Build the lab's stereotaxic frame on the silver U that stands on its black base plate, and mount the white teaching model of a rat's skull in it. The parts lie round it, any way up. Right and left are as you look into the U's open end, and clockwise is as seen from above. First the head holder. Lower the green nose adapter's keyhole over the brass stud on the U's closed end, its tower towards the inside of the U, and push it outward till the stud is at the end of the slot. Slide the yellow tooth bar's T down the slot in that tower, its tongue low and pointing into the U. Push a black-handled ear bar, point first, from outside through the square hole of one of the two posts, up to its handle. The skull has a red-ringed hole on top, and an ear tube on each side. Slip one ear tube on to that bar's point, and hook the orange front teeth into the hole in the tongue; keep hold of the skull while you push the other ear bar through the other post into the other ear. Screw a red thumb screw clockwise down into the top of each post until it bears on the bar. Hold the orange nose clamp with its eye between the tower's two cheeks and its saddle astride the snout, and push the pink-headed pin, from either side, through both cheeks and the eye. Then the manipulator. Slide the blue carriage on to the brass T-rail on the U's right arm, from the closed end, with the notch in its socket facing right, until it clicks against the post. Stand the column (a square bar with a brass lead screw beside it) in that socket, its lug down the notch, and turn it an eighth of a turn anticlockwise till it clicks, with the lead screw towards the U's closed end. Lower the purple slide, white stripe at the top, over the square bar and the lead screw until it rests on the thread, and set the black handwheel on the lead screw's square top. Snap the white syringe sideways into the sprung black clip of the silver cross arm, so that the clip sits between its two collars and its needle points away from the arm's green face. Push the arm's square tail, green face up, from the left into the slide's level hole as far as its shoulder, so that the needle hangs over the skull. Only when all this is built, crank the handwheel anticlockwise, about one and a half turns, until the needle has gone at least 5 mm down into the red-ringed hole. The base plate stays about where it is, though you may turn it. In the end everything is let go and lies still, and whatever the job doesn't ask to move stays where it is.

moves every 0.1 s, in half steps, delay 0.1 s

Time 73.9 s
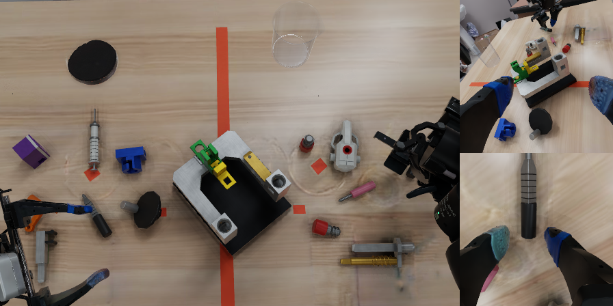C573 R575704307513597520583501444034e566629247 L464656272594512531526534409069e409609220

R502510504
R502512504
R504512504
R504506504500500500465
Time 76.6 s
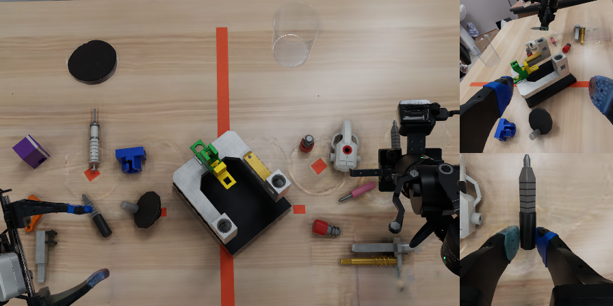C573 R565698311507589546600492501014e574628238 L464656272594512531526534409069e409609220

R490488506513466489490e509498486
R490490504513466489490e509498486
R488490505512468491490
R492486508515468489490
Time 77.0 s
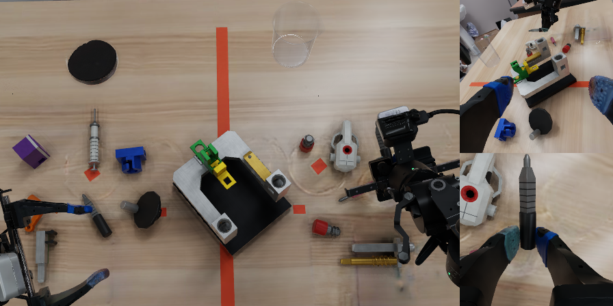C573 R561697311500585553596484524014e575628236 L464656272594512531526534409069e409609220

R490488506513466489490
R488490503512466491490
R490490506512466491490
R490488506513466489490
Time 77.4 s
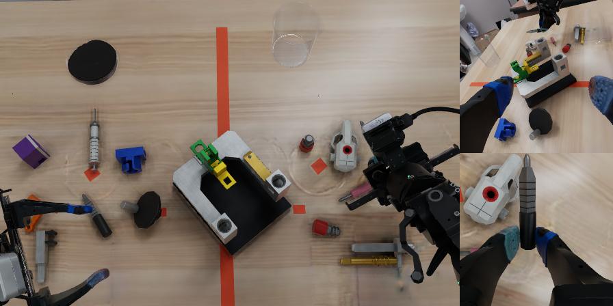C573 R557696312491580559586476545014e577626235 L464656272594512531526534409069e409609220

R492488506513466489490
R490486510515466489490
R492486510515468489490
R492486508513468489490
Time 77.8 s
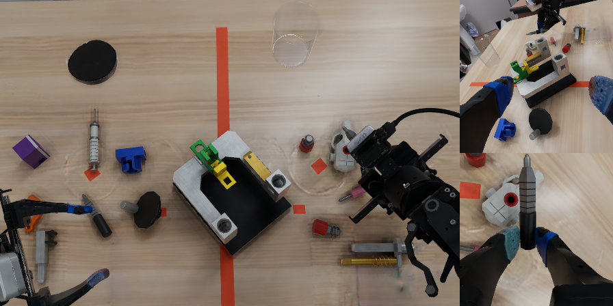C573 R552694312481576562571467562014e578625235 L464656272594512531526534409069e409609220

R494486508513468489490
R492486510512466491490
R492488508512466491490
R496488508515468489490
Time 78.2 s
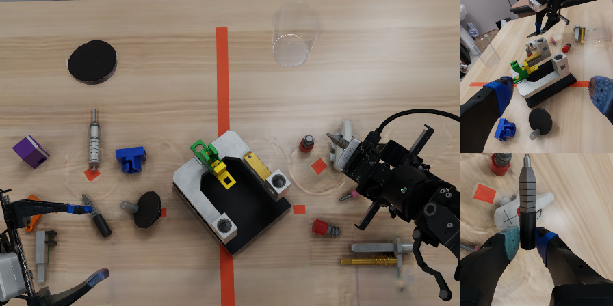C573 R548693313470573562551458575014e579623237 L464656272594512531526534409069e409609220

R494490508515468489490
R492490508513468489490
R492488510513468489490
R488488509512466491490
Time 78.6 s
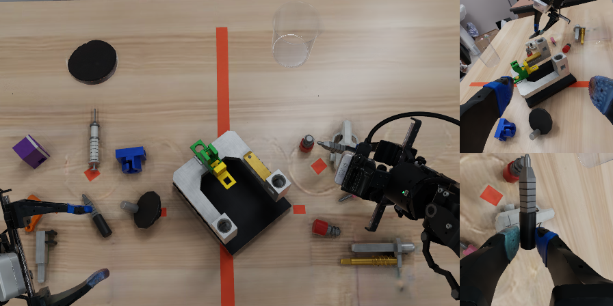C573 R545692313461570559529448580014e579622238 L464656272594512531526534409069e409609220

R488488507512466491490
R486488507512466491490e494502508
R480488507512466493490e490506510
R477488511512468495490
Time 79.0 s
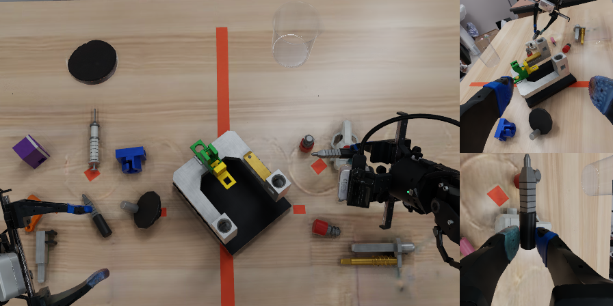C573 R542691312452570553504442581014e579621241 L464656272594512531526534409069e409609220

R482490509512466493490
R479488511514466493490
R482490507514466491490
R480490507514466493490
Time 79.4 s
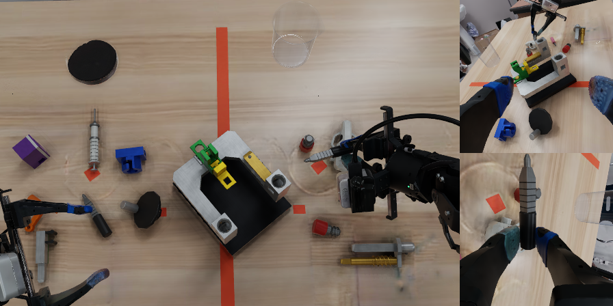C573 R538690312444569546483436575014e577622244 L464656272594512531526534409069e409609220

R480488509512466493490e483506515
R480488507512466493490e483508513
R478486509512470495490
R488492505508482496490
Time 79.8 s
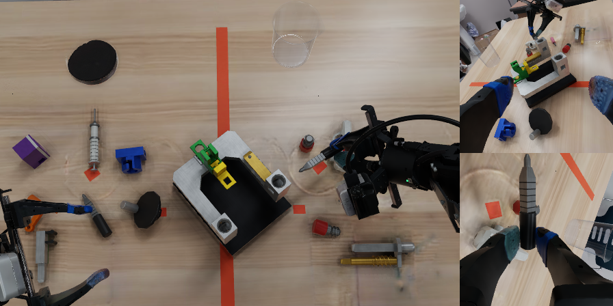C573 R534689311438570536462433563014e574622247 L464656272594512531526534409069e409609220

R488490505506494500490
R486496497502496500490
R484496493
R488498491502496498490
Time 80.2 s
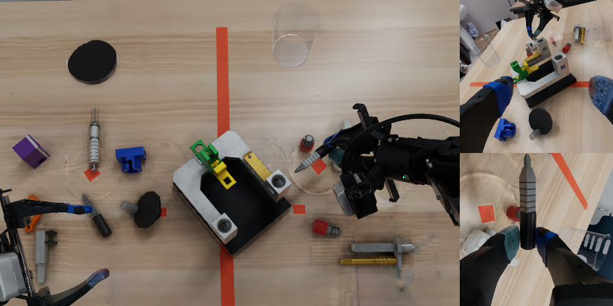C573 R532688311436569535458431559014e573622248 L464656272594512531526534409069e409609220

R488496491
R500496496
R506498500e500506492
R506498502e500506494
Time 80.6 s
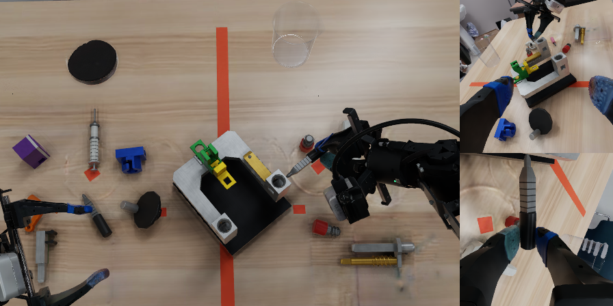C573 R529688310436569533457432559014e574622247 L464656272594512531526534409069e409609220

R502496504
R500496502
R500494502
R500496504
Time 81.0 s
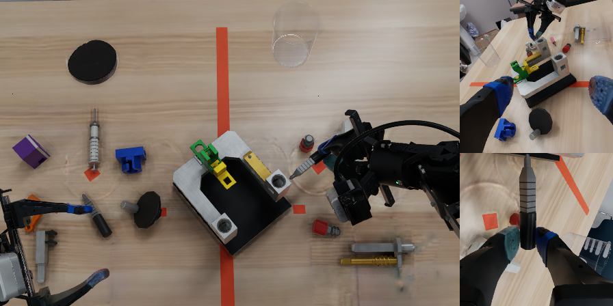C573 R530689309437570534456432559014e574623246 L464656272594512531526534409069e409609220

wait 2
R496494502502496502490
R492490504502494504490
R492488506502494506490
R490492506500494504490
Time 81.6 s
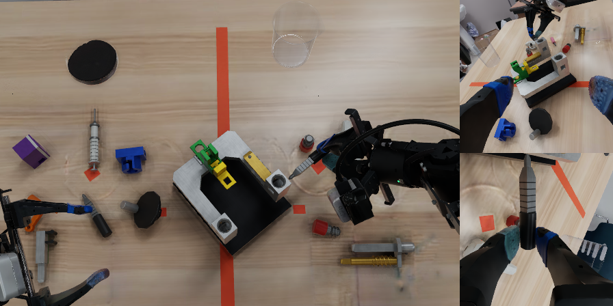C573 R530687309434568532456431557014e574623247 L464656272594512531526534409069e409609220

R492496504
R494498502
R496502500
R496502500
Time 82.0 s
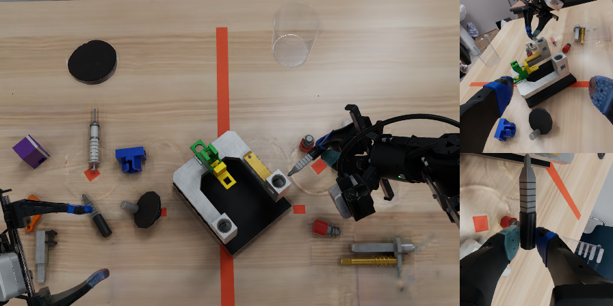C573 R529686310433567531456430556014e573623248 L464656272594512531526534409069e409609220

R496502500
R496500500
hold
hold
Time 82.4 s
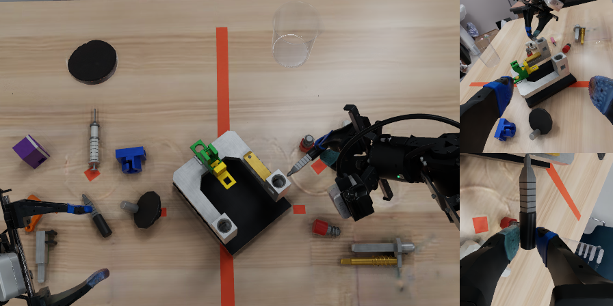C573 R528686310433567531456430556015e573623248 L464656272594512531526534409069e409609220

hold
R498502498
R500504494500502498490
R499506488
R497506484
R501506486
R501502488498504500490
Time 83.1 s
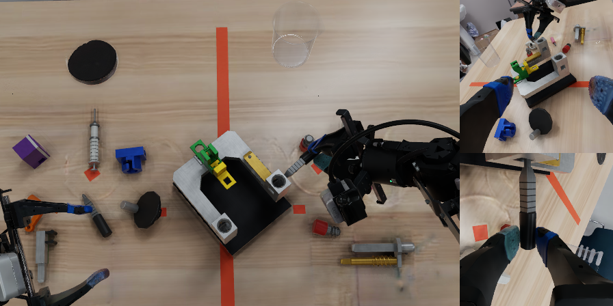C573 R526687309433567531455430556015e573623247 L464656272594512531526534409069e409609220

R500502490
R506502492
R506502496
R506502494498500500490
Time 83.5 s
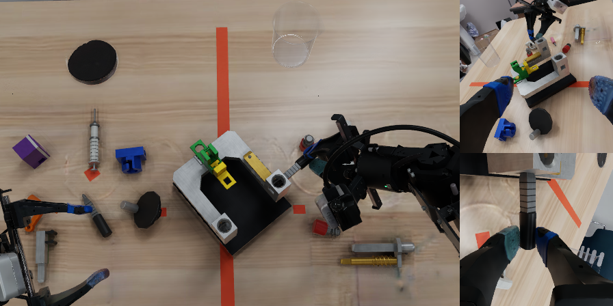C573 R525687307433567531456430556015e574623246 L464656272594512531526534409069e409609220

R504502494
R502502494
R502502494
R500500492
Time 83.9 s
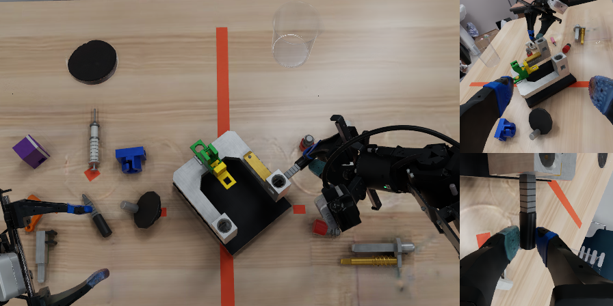C573 R524687307433568530456431557015e574623246 L464656272594512531526534409069e409609220

R500500492
R502500494
R502500496
R504500498
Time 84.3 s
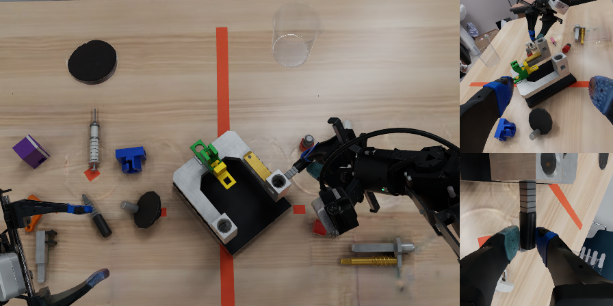C573 R524687306433568530455431557015e574623245 L464656272594512531526534409069e409609220

R506500498
R506500498
R504500500
R504500500
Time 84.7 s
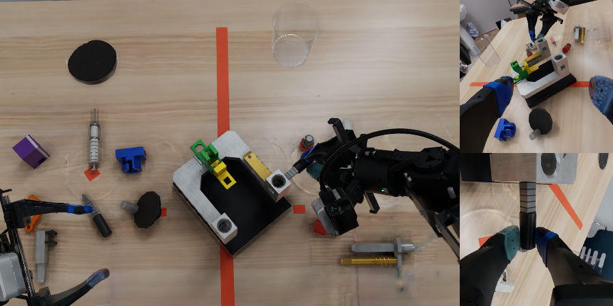C573 R524687306433568530456431557015e574623245 L464656272594512531526534409069e409609220

R504500500
R504500500
R500500500
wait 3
R494500494
R490498490498498502490
R485498485
R479498481498494504490
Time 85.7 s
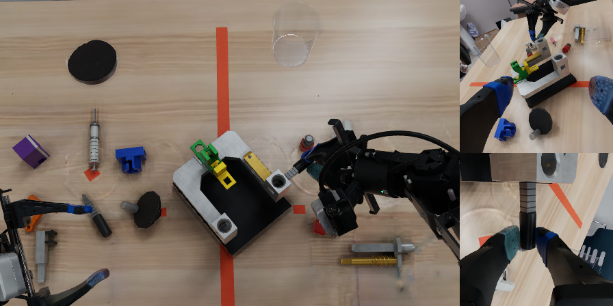C573 R524687305434568531456431557015e575623244 L464656272594512531526534409069e409609220

R473498477498494504490
R471498477496494506490
R477498483496496506490
R479498483498496504490
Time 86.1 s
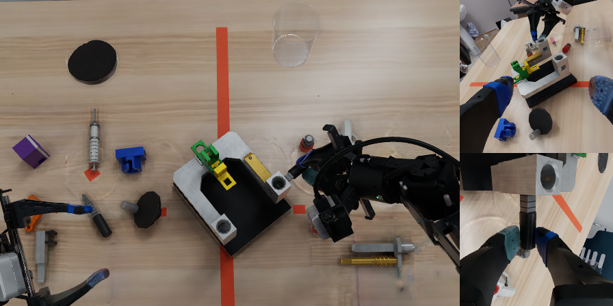C573 R522687303433568531456431557015e575623243 L464656272594512531526534409069e409609220

R475496481498494504490
R473498481498494504490
R473498481498494504490
R471496481498494506490
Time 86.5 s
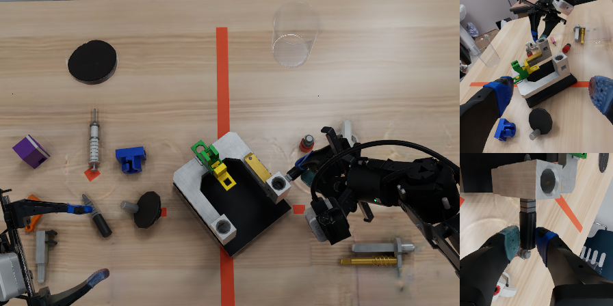C573 R521687303434568532456431557015e576623243 L464656272594512531526534409069e409609220

R473496483498494506490
R475496485498494506490
R475496487496494506490
R477496487496494506490
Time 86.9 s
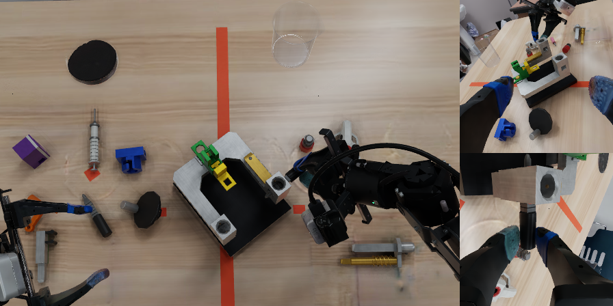C573 R521687302434568532456431557015e576624242 L464656272594512531526534409069e409609220

R477496487498494506490
R480496489498494506490
R480496489498494506490
R480496489498494506490
R488498491498498502490
R496500496500500500490
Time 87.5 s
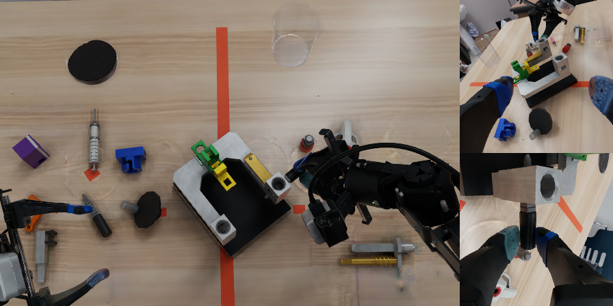C573 R521687302434568532456431557015e576624242 L464656272594512531526534409069e409609220

R502502498500502498490
R504502500
R496502498
R492502494
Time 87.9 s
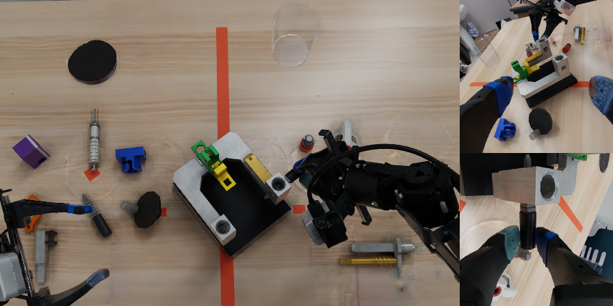C573 R521687302435569532456431558015e576623242 L464656272594512531526534409069e409609220

R488500491498498502490
R486500489
R484500489
R483500485498496504490
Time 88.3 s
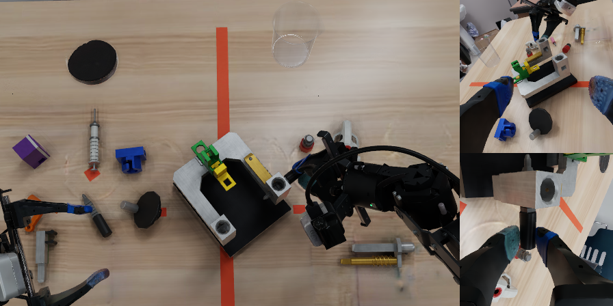C573 R520687301435569533456431558015e576624242 L464656272594512531526534409069e409609220

R481500483496496506490
R479500483496494506490
R479500483496494504490
R479500485496494504490
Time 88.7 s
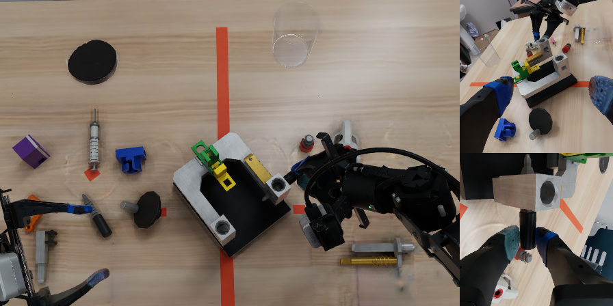C573 R520687301435569533456431558015e576624241 L464656272594512531526534409069e409609220

R479500485498494504490
R479500485498494504490
R479500485496494504490
R481500485496494504490
R479500485498494506490
R479500485498494506490
R486500489498496502490
R494500494498498500490
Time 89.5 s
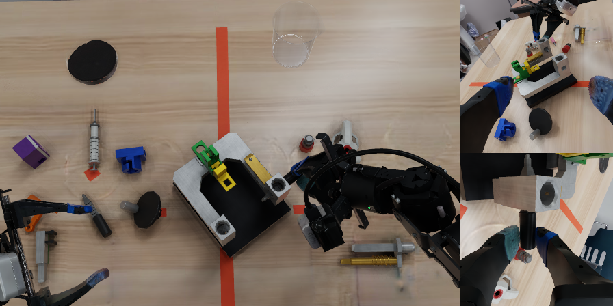C573 R520687301435569533456431558015e577624241 L464656272594512531526534409069e409609220

R498500498500500500490
R494500494
R488500491498498502490
R484500489496496504490
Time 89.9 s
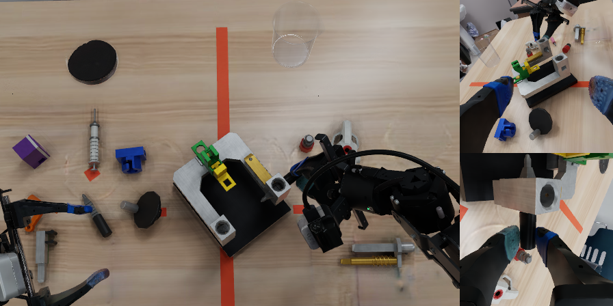C573 R520687301435569533456431558015e577624241 L464656272594512531526534409069e409609220

R485500487496496504490
R483500485496496504490
R479500483496494506490
R477500481496494506490
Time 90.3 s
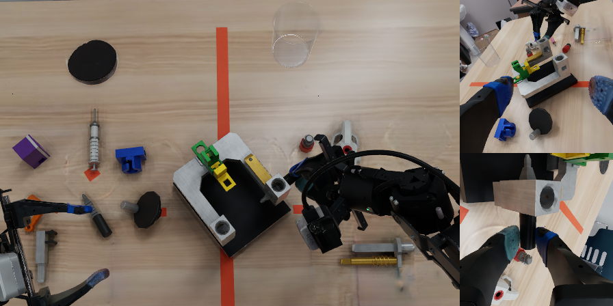C573 R519687300435569533456431558015e577624241 L464656272594512531526534409069e409609220

R473500479496494508490
R475500479496492508490
R475500481496492506490
R475500481496492506490
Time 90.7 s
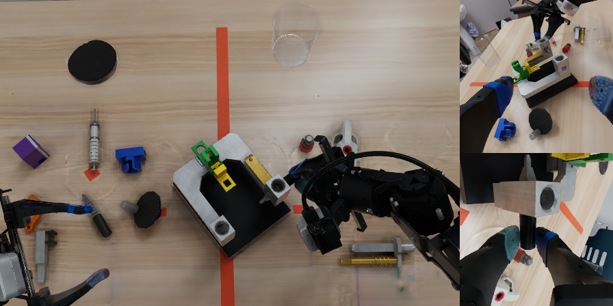C573 R519687300435568533457431558015e577624241 L464656272594512531526534409069e409609220

R475500481496492506490
R475500481496494506490
R477500481496494506490
R475500481496492506490
R475500481496492506490
R477500481496492506490
R492500494498498502518
R508502504500502498518
R512504509502504496514
R515506513504506494500
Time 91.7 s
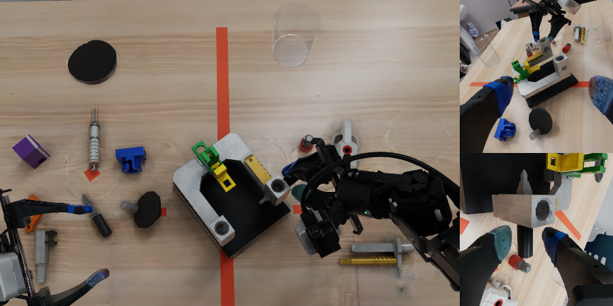C573 R517686298432567530458431558030e577624241 L464656272594512531526534409069e409609220

R514506511502504494500
R528494505502504494500
R542482502502506492500
R548476496502506492500
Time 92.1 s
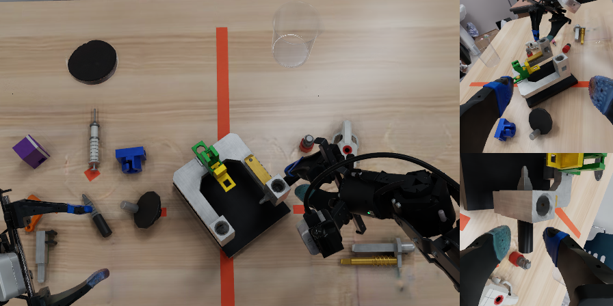C573 R519685298433567531457431558031e578623240 L464656272594512531526534409069e409609220

R540476494502504494500
R528488499502504496500
R518500505502504496500
R512506507502504494500
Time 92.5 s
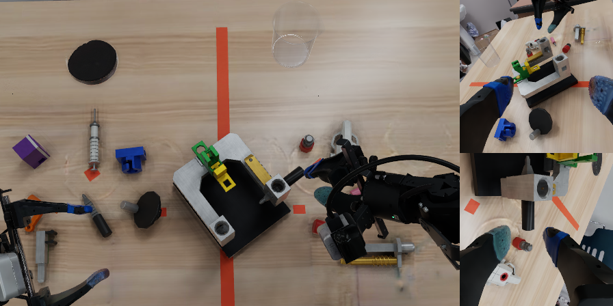C573 R524680296433568531457431558031e582619237 L464656272594512531526534409069e409609220

R512506509502504494500
R514506509502504494500
R516506509502504494500
R512504507
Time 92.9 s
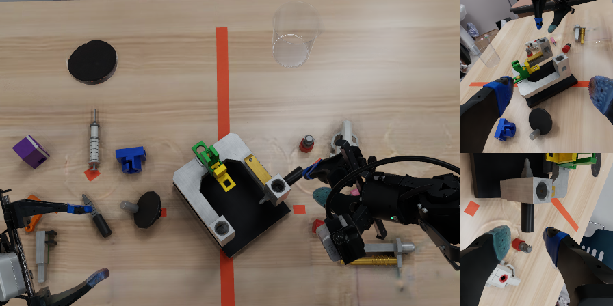C573 R524680296433568531457431558031e582619237 L464656272594512531526534409069e409609220

R508504506
R506502504
hold
hold
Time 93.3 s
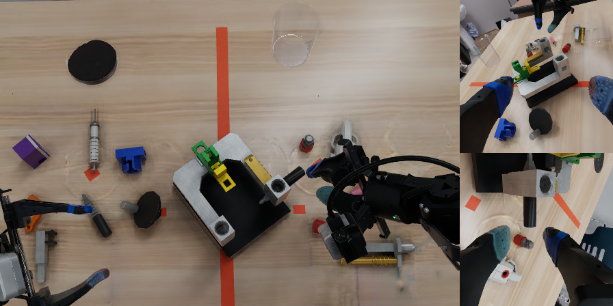C573 R525681297435568532457431558031e583619237 L464656272594512531526534409069e409609220

hold
R502504494490512498500
R507510488480522495500
R503510482476524495507
R505512482476524495507
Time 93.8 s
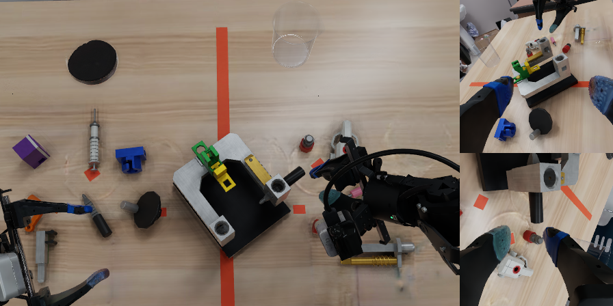C573 R527682296441573533462438569033e583619236 L464656272594512531526534409069e409609220

R505510482478524495500
R505510482478524495500
R503510482476524495500
R503510482476524495500
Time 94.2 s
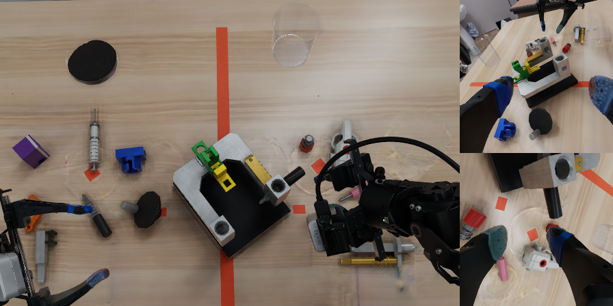C573 R529685294451582530473453584038e583619235 L464656272594512531526534409069e409609220

R499510484478524497500e498498508
R491510482478524499500e497496514
R497510482476522495500
R501510486476522495500
